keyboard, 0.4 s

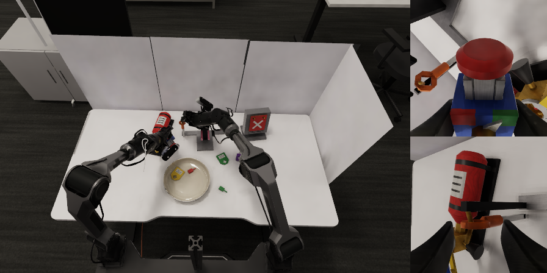R -73 880 672, -66 64 39, 71 71 3, 43. L -164 883 580, 18 77 61, -68 54 -49, 48. Camera 1028, 1 83 55, 100 -1 0

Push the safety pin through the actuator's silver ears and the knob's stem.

R> a7 f7 w4 x1 L> x11
